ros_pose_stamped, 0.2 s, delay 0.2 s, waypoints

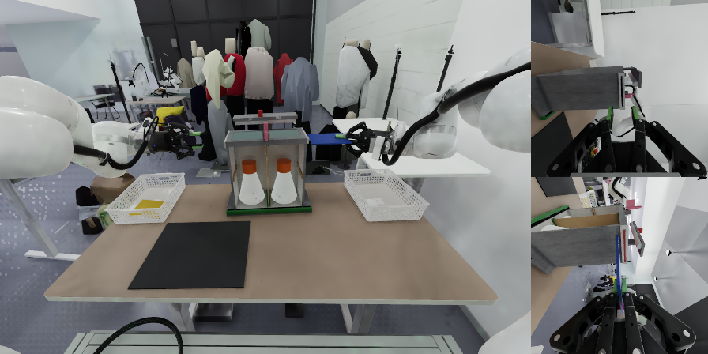R 697 -278 275, 32 95 0, 0 0 100, 5. L 675 235 290, 5 -100 0, 0 0 100, 36. Camera -102 -43 547, 88 4 -47, 3 -100 -4
right_pose: {position: {x: 0.6966, y: -0.2784, z: 0.2747}, orientation: {x: 0.113, y: 0.698, z: 0.698, w: 0.115}}
right_gripper: {position: 0.0048}
left_pose: {position: {x: 0.6750, y: 0.2346, z: 0.2899}, orientation: {x: 0.707, y: 0.017, z: 0.018, w: 0.707}}
left_gripper: {position: 0.0363}

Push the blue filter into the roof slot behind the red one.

right_pose: {position: {x: 0.6926, y: -0.2785, z: 0.2907}, orientation: {x: 0.112, y: 0.700, z: 0.697, w: 0.110}}
right_gripper: {position: 0.0002}
left_pose: {position: {x: 0.6751, y: 0.2346, z: 0.2900}, orientation: {x: 0.709, y: 0.016, z: 0.018, w: 0.705}}
left_gripper: {position: 0.0357}
